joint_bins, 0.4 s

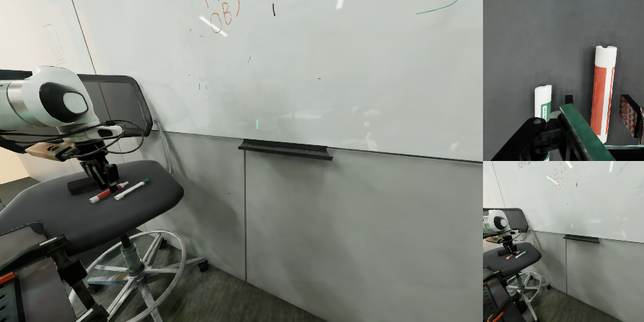R joints 39 21 1 -143 -14 165 38, 347 315 28, 4 1 -100, -27 96 -1, 48. Camera 249 -316 302, 75 55 -38, 59 -81 -2

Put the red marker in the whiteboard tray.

128 130 127 128 128 129 128 136
